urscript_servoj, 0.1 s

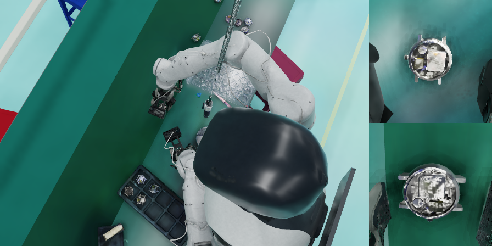R joints -16 -52 -19 -59 -56 -46 7, 436 -224 11, -1 38 -93, 100 4 0, 62. L joints 77 -87 -32 -95 85 18 -71, 267 -75 47, 30 -25 -92, -64 -77 0, 63. Camera 176 90 1372, 10 -21 -97, -91 -43 0
servoj([-0.2769, -0.9027, -0.3299, -1.0372, -0.9760, -0.7951, 0.1208]) # right
rq_move(123) # right
servoj([1.3379, -1.5230, -0.5504, -1.6511, 1.4826, 0.3155, -1.2337]) # left
rq_move(122) # left

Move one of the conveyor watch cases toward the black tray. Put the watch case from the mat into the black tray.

rq_move(124) # right
servoj([1.3391, -1.5325, -0.5528, -1.5787, 1.4671, 0.3032, -1.1753]) # left
rq_move(124) # left
